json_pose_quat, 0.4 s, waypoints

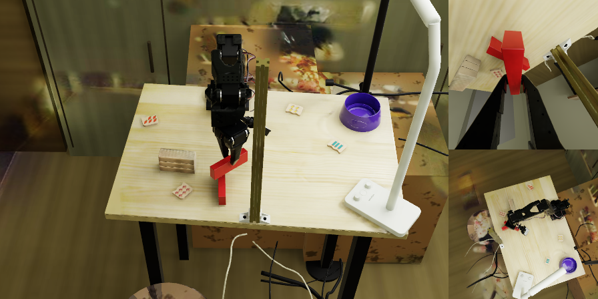R 247 13 85, 9 0 -100, 76 65 6, 14. Camera 1051 28 991, -67 -2 -74, -3 100 -1
{"arm": {"position": [0.247, 0.013, 0.085], "rotation": [0.041, 0.421, 0.906, 0.017], "gripper": 0.014}}

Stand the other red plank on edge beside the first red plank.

{"arm": {"position": [0.250, 0.035, 0.078], "rotation": [0.042, 0.191, 0.981, 0.009], "gripper": 0.000}}
